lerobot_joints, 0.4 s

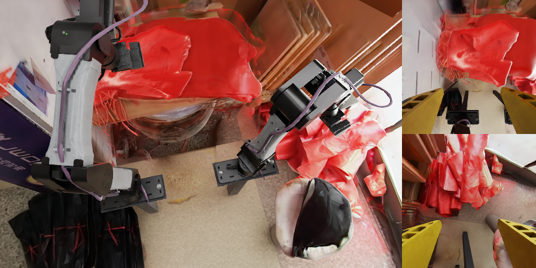R joints -66 99 53 -27 13 6, 103 -519 443, -9 -35 -93, -95 -24 18, 94. L joints -17 78 99 -83 -8 -15, 275 132 732, 48 0 -88, 0 -100 0, 94. Camera -198 11 1313, 37 -9 -93, -22 -98 0
{"right_j1.pos": -66.2, "right_j2.pos": 99.0, "right_j3.pos": 53.0, "right_j4.pos": -27.2, "right_j5.pos": 12.8, "right_j6.pos": 5.9, "right_grip.pos": 100, "left_j1.pos": -16.7, "left_j2.pos": 77.9, "left_j3.pos": 98.6, "left_j4.pos": -83.4, "left_j5.pos": -8.2, "left_j6.pos": -14.6, "left_grip.pos": 100}

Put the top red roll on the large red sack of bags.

{"right_j1.pos": -66.3, "right_j2.pos": 111.2, "right_j3.pos": 52.1, "right_j4.pos": -16.1, "right_j5.pos": 16.0, "right_j6.pos": 8.4, "right_grip.pos": 100, "left_j1.pos": -16.7, "left_j2.pos": 77.9, "left_j3.pos": 98.6, "left_j4.pos": -83.4, "left_j5.pos": -8.2, "left_j6.pos": -14.6, "left_grip.pos": 100}
